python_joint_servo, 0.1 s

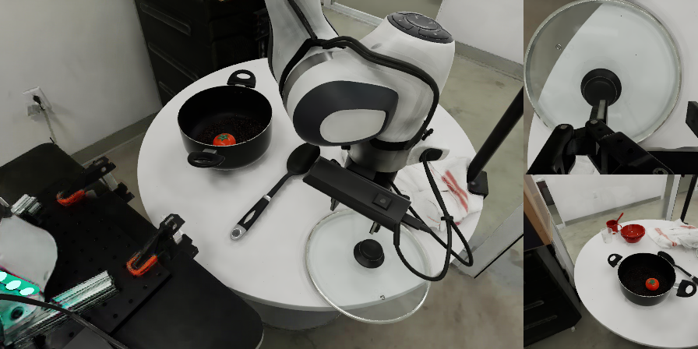R joints -32 38 -5 -125 7 162 -41, 425 -328 135, 3 0 -100, 3 100 0, 75. Camera 72 -403 628, 51 41 -76, 61 -79 -2
arm.servo_j([-0.550, 0.655, -0.093, -2.186, 0.117, 2.828, -0.711])
arm.gripper.move(0.075)

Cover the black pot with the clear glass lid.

arm.servo_j([-0.601, 0.778, -0.102, -2.005, 0.097, 2.749, -0.764])
arm.gripper.move(0.074)
